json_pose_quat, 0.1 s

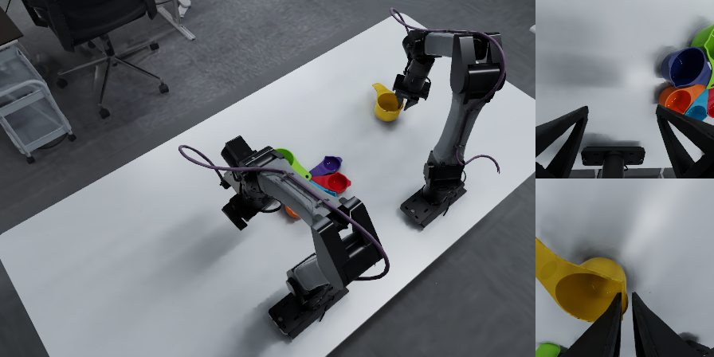R 264 -392 54, 2 3 -100, -86 -51 -4, 13. L 230 221 121, 17 -1 -99, 8 -100 3, 89. Camera -193 520 1059, 42 -35 -84, -62 -78 1
{"right": {"position": [0.264, -0.392, 0.054], "rotation": [0.020, -0.870, 0.493, -0.001], "gripper": 0.013}, "left": {"position": [0.230, 0.221, 0.121], "rotation": [0.011, 0.995, 0.043, 0.084], "gripper": 0.089}}

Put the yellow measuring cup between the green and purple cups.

{"right": {"position": [0.265, -0.393, 0.052], "rotation": [0.020, -0.871, 0.492, -0.001], "gripper": 0.004}, "left": {"rotation": [0.011, 0.995, 0.042, 0.085]}}
